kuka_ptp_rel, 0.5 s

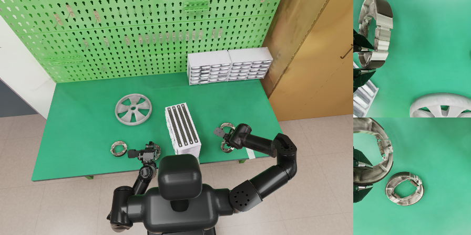R joints -91 -65 121 -112 -72 54 -24, 451 -382 102, 46 -22 -86, 65 -58 50, 26. L joints 7 17 -26 -120 98 -29 67, 440 155 96, 63 -7 -78, 78 0 63, 25. Camera -119 5 1371, 52 -2 -85, -6 -100 -2

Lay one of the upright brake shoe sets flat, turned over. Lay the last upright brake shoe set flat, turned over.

R: PTP_REL {A1 3.66, A2 -4.96, A3 1.99, A4 2.94, A5 10.93, A6 -23.12, A7 17.47}
R: GRIP(0.0)
L: PTP_REL {A1 -8.52, A2 -1.17, A3 5.86, A4 8.88, A5 20.83, A6 -1.42, A7 3.28}
L: GRIP(0.0)
